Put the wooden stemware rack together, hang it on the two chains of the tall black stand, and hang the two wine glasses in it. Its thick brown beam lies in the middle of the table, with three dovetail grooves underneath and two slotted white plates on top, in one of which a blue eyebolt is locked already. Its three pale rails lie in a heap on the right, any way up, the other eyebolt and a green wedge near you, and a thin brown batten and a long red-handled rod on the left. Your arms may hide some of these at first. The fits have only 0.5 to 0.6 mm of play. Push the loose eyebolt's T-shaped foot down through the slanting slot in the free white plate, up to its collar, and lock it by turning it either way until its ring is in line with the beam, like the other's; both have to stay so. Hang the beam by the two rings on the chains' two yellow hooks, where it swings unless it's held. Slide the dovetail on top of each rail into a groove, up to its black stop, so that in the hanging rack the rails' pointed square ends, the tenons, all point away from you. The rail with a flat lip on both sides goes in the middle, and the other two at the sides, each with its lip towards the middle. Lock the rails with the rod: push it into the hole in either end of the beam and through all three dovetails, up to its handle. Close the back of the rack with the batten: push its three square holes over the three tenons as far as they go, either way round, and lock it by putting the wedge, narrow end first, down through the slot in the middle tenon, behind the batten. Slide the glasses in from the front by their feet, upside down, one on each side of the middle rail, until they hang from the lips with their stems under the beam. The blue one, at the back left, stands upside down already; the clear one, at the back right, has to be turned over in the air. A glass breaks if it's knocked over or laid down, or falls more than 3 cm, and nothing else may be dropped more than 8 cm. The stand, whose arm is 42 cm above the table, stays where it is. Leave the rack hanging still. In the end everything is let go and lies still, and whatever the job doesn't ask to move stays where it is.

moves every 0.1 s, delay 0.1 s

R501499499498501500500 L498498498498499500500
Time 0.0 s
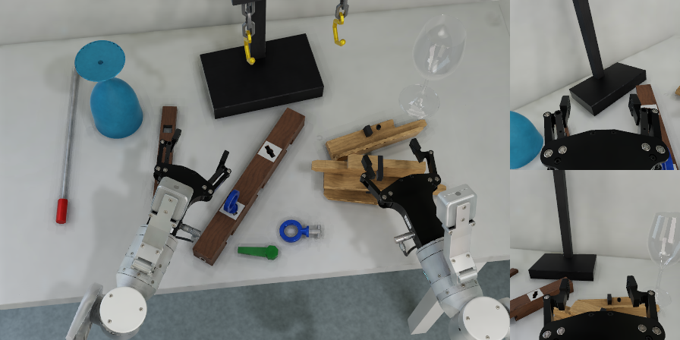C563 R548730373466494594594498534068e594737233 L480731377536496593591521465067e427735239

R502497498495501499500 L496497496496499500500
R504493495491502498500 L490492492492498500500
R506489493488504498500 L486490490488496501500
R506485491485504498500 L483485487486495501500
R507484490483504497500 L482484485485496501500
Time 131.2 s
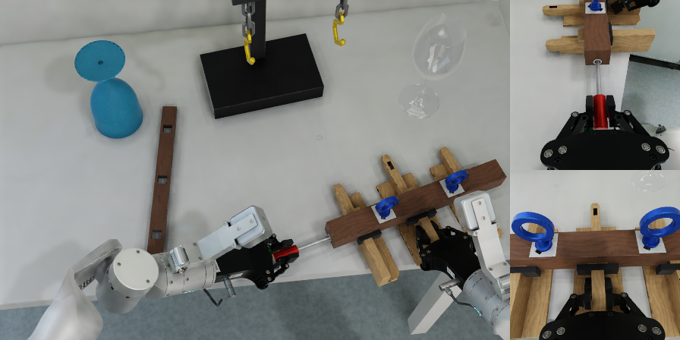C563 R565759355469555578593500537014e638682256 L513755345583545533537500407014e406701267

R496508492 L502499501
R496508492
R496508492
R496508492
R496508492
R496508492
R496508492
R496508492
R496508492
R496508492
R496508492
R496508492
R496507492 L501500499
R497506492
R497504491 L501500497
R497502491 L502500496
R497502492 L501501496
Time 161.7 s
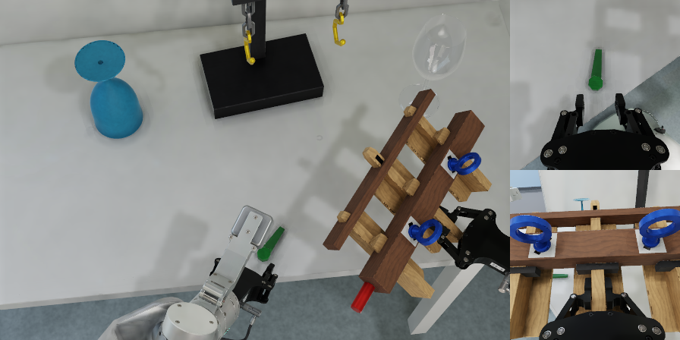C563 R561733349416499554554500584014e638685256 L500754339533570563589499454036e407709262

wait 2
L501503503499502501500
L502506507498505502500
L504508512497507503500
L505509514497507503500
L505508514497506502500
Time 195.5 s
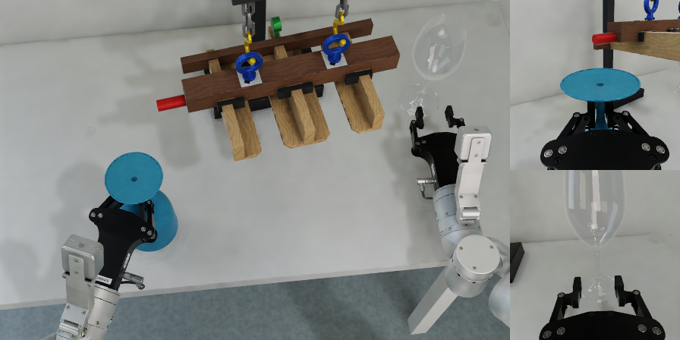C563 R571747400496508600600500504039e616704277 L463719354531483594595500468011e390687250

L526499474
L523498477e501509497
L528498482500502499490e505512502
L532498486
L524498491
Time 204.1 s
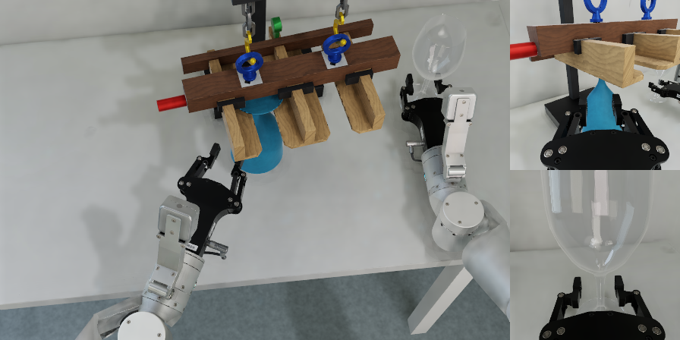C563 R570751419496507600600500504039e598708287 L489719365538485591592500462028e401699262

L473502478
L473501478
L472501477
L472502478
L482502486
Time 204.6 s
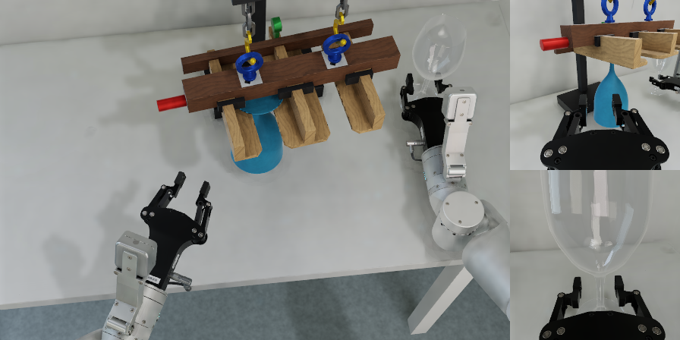C563 R570751419496507600600500504039e598708287 L476718353537484592593499462028e393695251

L485502488
L486501487
L485502488
L488502490
L491501491
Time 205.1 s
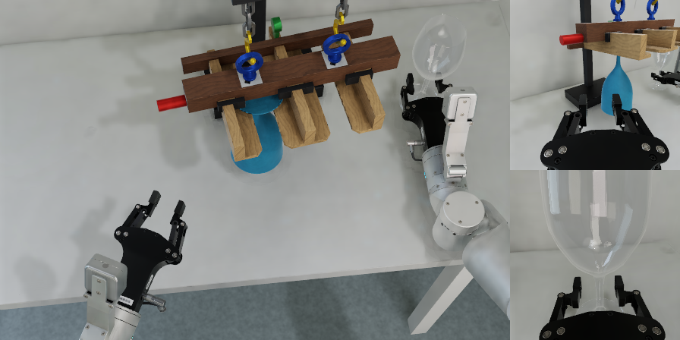C563 R570751419496507600600500504039e598708287 L470718347537485592593499462028e389690244

L493502493
L494501495
L494501495
L494501494
L494502494
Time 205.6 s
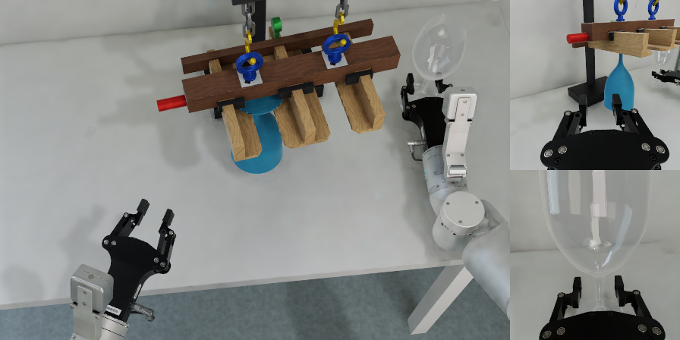C563 R570751419496507600600500504039e598708287 L467718345537485592593500462028e388688241

L496501496
L498501498
hold
hold
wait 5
R500500500500500500461
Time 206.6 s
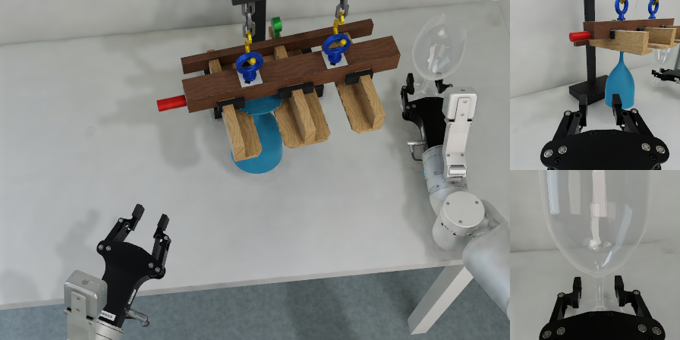C563 R570751419496507600600500504039e598708287 L466719344537485592593499462028e387688240

R500500500500500500461
R500500500500500500474
R500500500500500500492
R500500500500500500492
R500500500500500500492
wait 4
R500496498
R500491496
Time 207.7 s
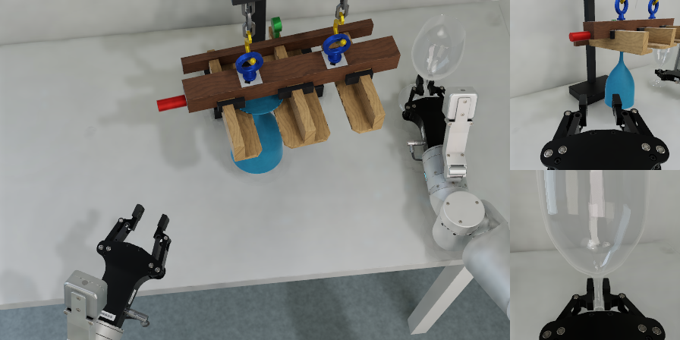C563 R570751418496507600600500504009e601707286 L466719344537485592593499462028e387688240

R501483489501499497492
R500478482501498495492
R503482473501497491492
R504486468501496488492
R505492470501497488492
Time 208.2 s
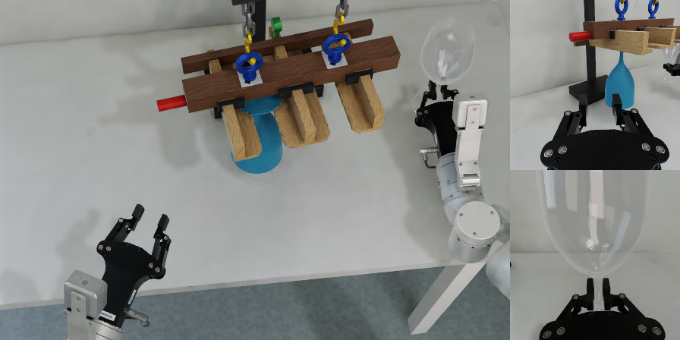C563 R574742408495506600599487506009e613701281 L466719344537485592593499462028e387688240

R504491470501497488492
R504490468501497487492
R507491470501497488492
R506491469501497488492e522489477
R507491467501497487492e521488474
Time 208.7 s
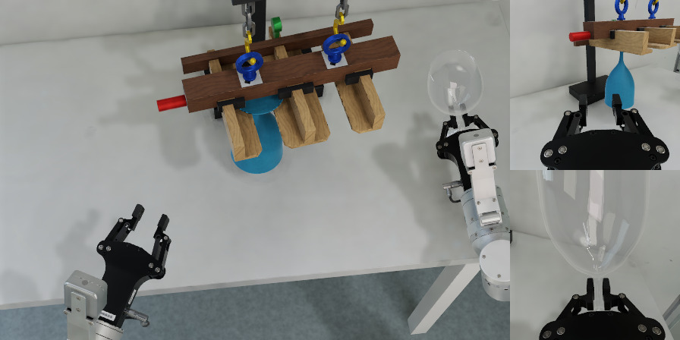C563 R578737394491504600593465509009e627694271 L466719344537485592593499462028e387688240

R507492468501498488492
R507492468501498487492
R507492466501497487492
R507492469501497488492
R507491469501497488492
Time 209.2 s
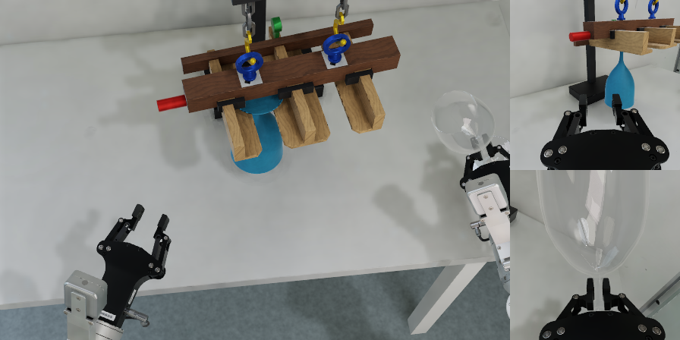C563 R584733378488503599582444512009e636686259 L466719344537485592593499462028e387688240

R508490467501497487492
R509491469501498487492
R506491470502498485492
R504490468502497483492
R497492477503497482492
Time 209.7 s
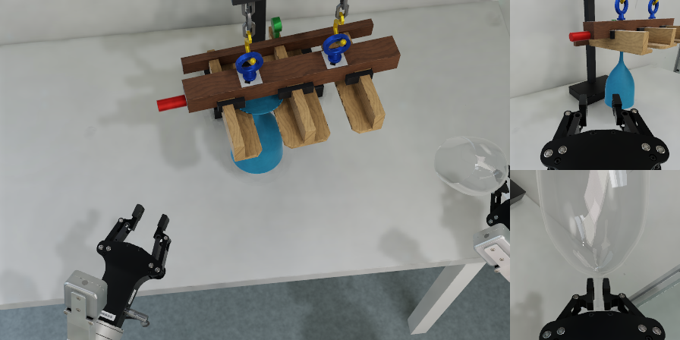C563 R588728362484503599563423512009e641678248 L466719344537485592593499462028e387688240

R490494489504497481492
R485495495505496481492
R486495497505496482492
R486496497505497482492
R485496497505497482492
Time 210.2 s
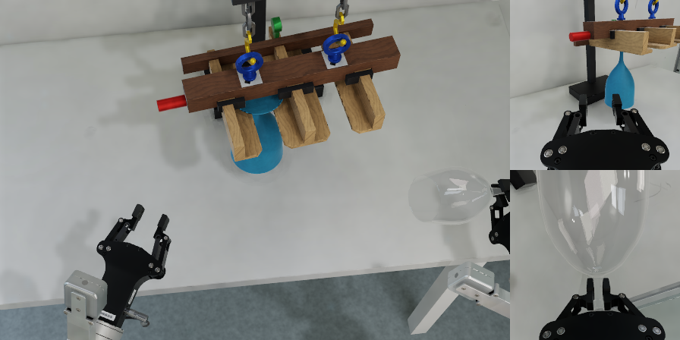C563 R583725358479499598532406506009e642676245 L466719344537485592593499462028e387688240

R483497497505496482492
R484496497505496481492
R484496497505497481492
R484495498505497482492
R483495497504496482492
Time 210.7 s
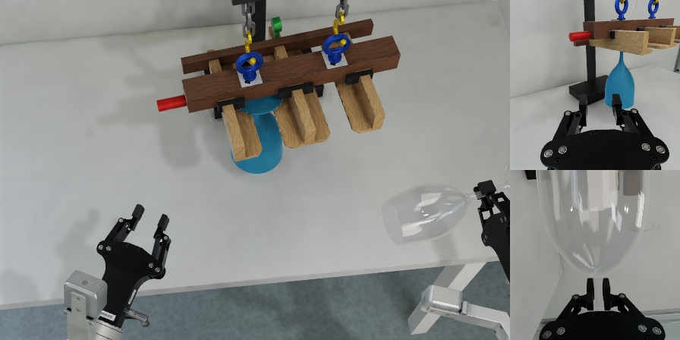C563 R576723357472498596498400497009e642676247 L466719344537485592593499462028e387688240

R485495497505496482492
R485495498506497482492
R484497499505498482492
R479497499506498482492
R477498500507498482492e497511510
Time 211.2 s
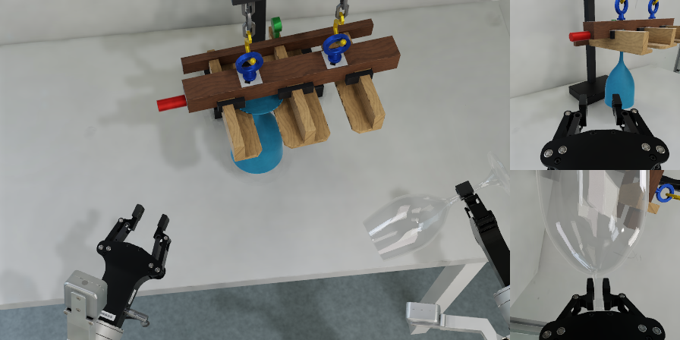C563 R568721356467498594465408485009e641677249 L466719344537485592593499462028e387688240

R476499501507498483492e496513512
R478499501507499483492
R477499501507499483492
R477499501507499483492
R476499502508499482492
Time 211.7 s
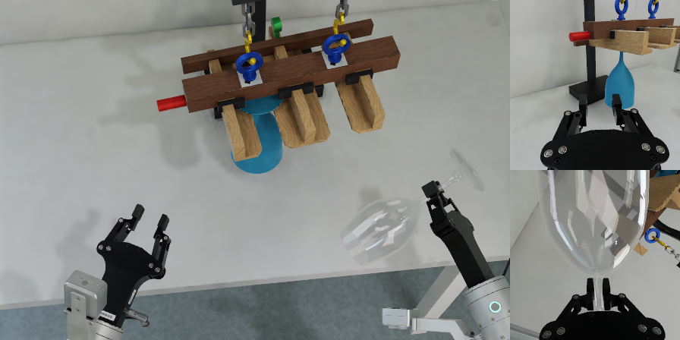C563 R556721356464496593438427472009e639681256 L466719344537485592593499462028e387688240

R477499502508499482492
R477499502507498483492
R478499502507498482492e493508514
R477500502507499482492e492509513
R478499502507499483492
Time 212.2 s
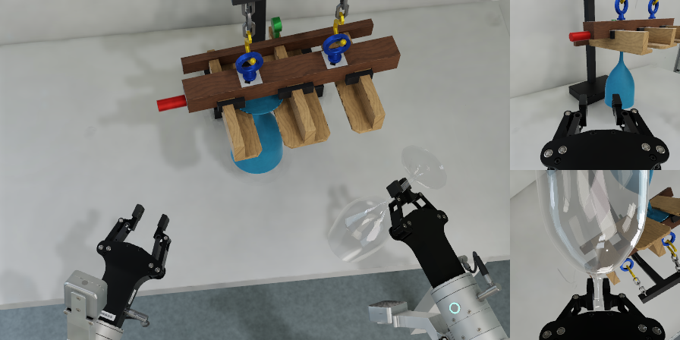C563 R546721357461495592418456462009e634683265 L466719344537485592593499462028e387688240

R477499501507498483492
R480499501507499484492
R485500500504499490492
R488500500503499492492
R489499501504499491492
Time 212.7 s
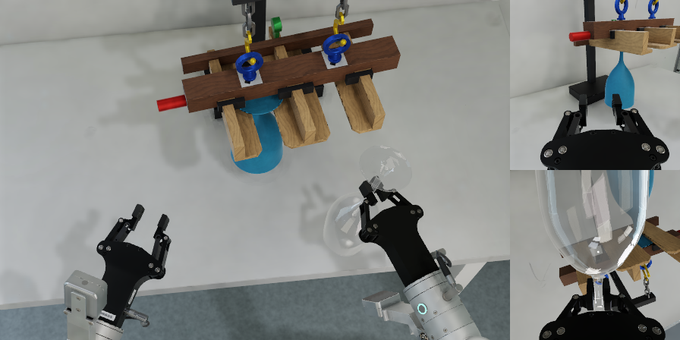C563 R537721357458495591411481458009e630686271 L466719344537485592593499462028e387688240

R489499501504499493492
R490499500503499494492
R491500500502500494492
R492499500502500494492
R491499499503499495492
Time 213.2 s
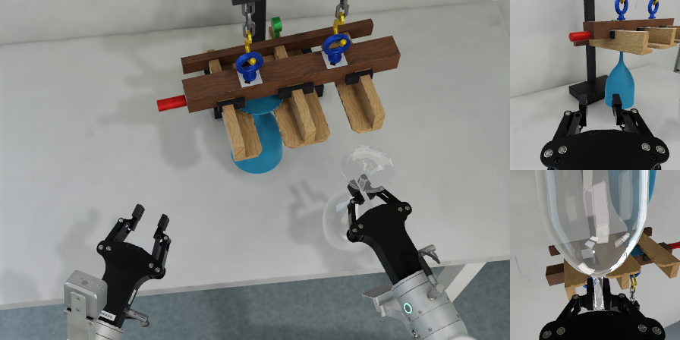C563 R533721357457496590410495457009e628686274 L466719344537485592593499462028e387688240

R492499499503499496492
R495500500
R497500500
R498499499
hold
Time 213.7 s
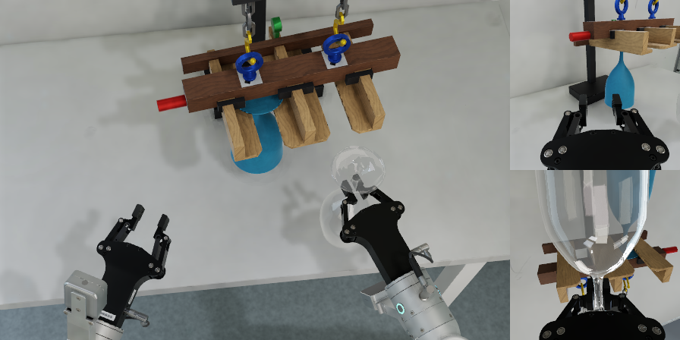C563 R531720357456495590410499456009e627686275 L466719344537485592593499462028e387688240

hold
R499499501
R499499504
R498499510
R497498514
R496497521500499499492
R495498526
R495497531
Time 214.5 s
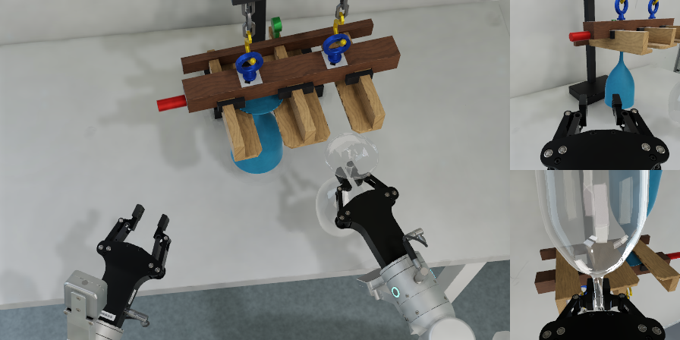C563 R529721365455496589411500455009e624686279 L466719344537485592593499462028e387688240

R493498533
R493498534
R494498534
R494499532e485508511
R495498528e486508509
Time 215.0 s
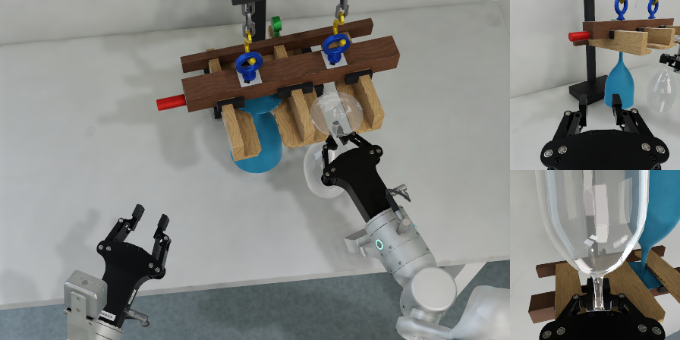C563 R525721381455496589411500455009e617687285 L466719344537485592593499462028e387688240

R497500521
R498501517
R497500515
R497500513
R498499510
